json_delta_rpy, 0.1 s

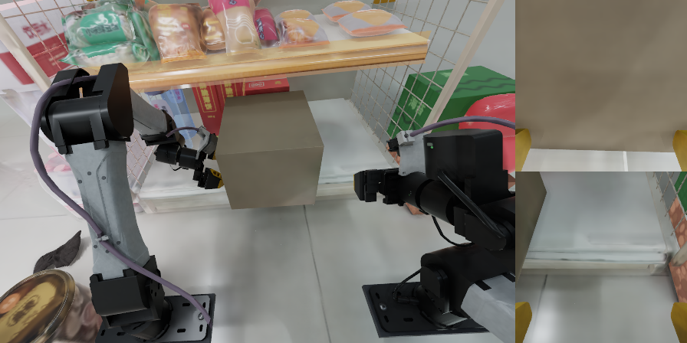R 218 -233 122, 83 0 -56, 1 -100 1, 94. L 371 140 49, 0 -91 -42, -100 0 1, 94. Camera -94 20 481, 71 5 -70, -3 -100 -9

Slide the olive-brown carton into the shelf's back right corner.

{"left": {"position": {"x": 0.3, "y": -5.8, "z": 3.2}, "rotation": {"roll": -0.8, "pitch": -0.2, "yaw": -0.5}}}
